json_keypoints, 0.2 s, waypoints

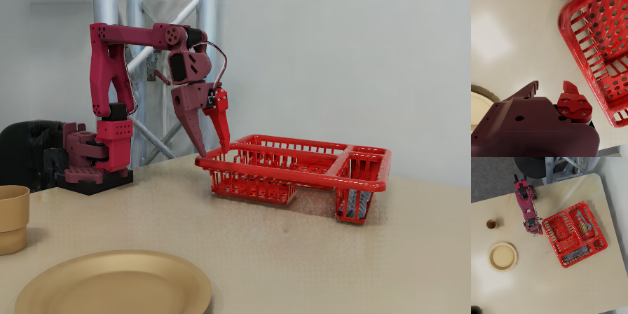R 224 -4 100, 26 -2 -97, 40 91 9, 29. Camera 534 -484 219, -48 85 -22, 86 50 4
{"arm": {"points": [193.1, -1.7, 216.3, 214.1, -26.5, 98.2, 233.7, 18.5, 102.5]}}

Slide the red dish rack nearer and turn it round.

{"arm": {"points": [201.5, 20.9, 221.2, 215.4, -3.9, 101.9, 223.7, 45.5, 103.2]}}
